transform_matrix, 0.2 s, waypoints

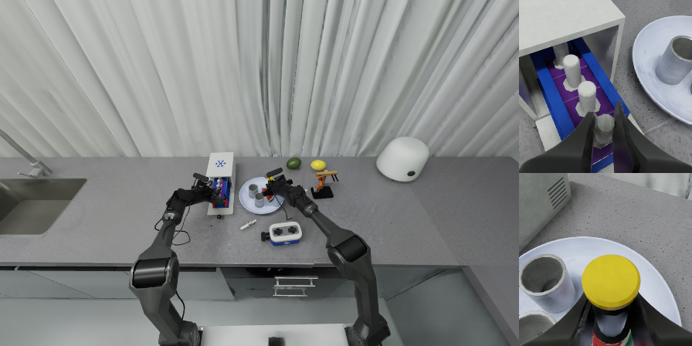R 539 -14 99, 73 37 -58, 46 -89 1, 22. L 492 228 114, 66 -38 -65, -49 -87 0, 13. Camera -64 31 822, 69 0 -73, -2 -100 -2
right matrix: 0.512 0.457 0.727 0.539 0.271 -0.889 0.368 -0.014 0.815 0.009 -0.580 0.099; gripper: 0.022
left matrix: 0.565 -0.494 0.661 0.492 -0.318 -0.870 -0.378 0.228 0.762 0.003 -0.648 0.114; gripper: 0.013

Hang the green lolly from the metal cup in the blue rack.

right matrix: 0.512 0.457 0.727 0.539 0.272 -0.889 0.368 -0.014 0.815 0.009 -0.579 0.099; gripper: 0.000
left matrix: 0.562 -0.496 0.662 0.499 -0.324 -0.868 -0.376 0.228 0.761 -0.004 -0.649 0.115; gripper: 0.000
